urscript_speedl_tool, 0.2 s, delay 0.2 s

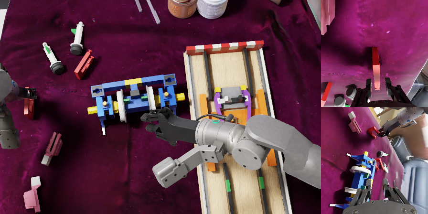R -26 888 259, -78 54 32, -33 -79 53, 23. L -359 1058 381, -2 97 26, -100 0 -7, 28. Camera 1113, 0 95 32, 100 0 0

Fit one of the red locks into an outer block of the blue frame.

speedl(in_tool([0.000, 0.000, 0.000, 0.00, 0.00, 0.00]), a=5) # right
rq_move(170) # right
speedl(in_tool([0.001, 0.000, 0.027, 0.00, 0.00, 0.00]), a=5) # left
rq_move(160) # left
